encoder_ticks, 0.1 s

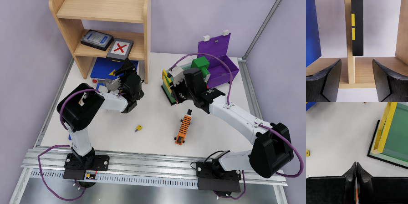R joints 34 78 56 -17 -8 -7, 304 -74 179, 57 55 -61, 70 -71 2, 0. L joints -38 104 48 59 -72 -87, 433 158 225, 83 56 2, -2 -1 100, 52. Camera -180 0 888, 52 2 -85, 6 -100 2
2440,2931,2681,1859,1959,1967,0,1615,3235,2595,2723,1233,1060,52

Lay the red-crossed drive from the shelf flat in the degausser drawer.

2440,2931,2681,1859,1959,1967,0,1640,3183,2586,2622,1270,1008,52
